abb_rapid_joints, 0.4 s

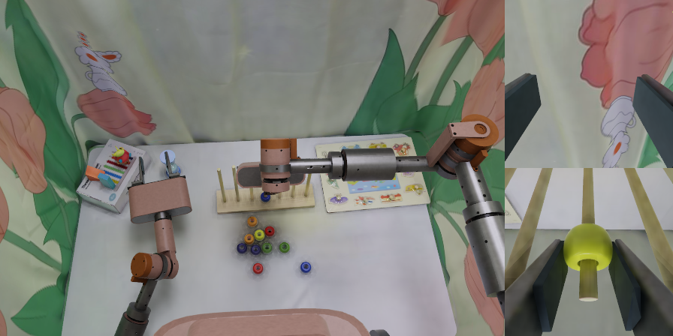R joints 0 92 2 -88 55 91 -92, 507 -35 204, 58 2 -82, -2 100 1, 27. L joints -86 -88 -62 121 61 -45 -51, 557 253 175, 98 18 0, -18 98 0, 59. Camera -8 -2 1171, 47 0 -88, -4 -100 -2
T_ROB_R: MoveAbsJ [0.3,92.3,2.3,-87.6,55.3,90.6,-92.1], vmax, fine, tool0;
T_ROB_R: g_MoveTo 26.9;
T_ROB_L: MoveAbsJ [-86.0,-87.7,-61.7,120.9,60.8,-45.5,-51.4], vmax, fine, tool0;
T_ROB_L: g_MoveTo 59.4;

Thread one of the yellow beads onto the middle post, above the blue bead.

T_ROB_R: MoveAbsJ [-7.3,93.3,-4.0,-85.8,48.2,85.1,-89.1], vmax, fine, tool0;
T_ROB_R: g_MoveTo 0.0;
T_ROB_L: MoveAbsJ [-85.9,-88.0,-61.5,120.6,61.3,-45.4,-51.5], vmax, fine, tool0;
T_ROB_L: g_MoveTo 59.8;
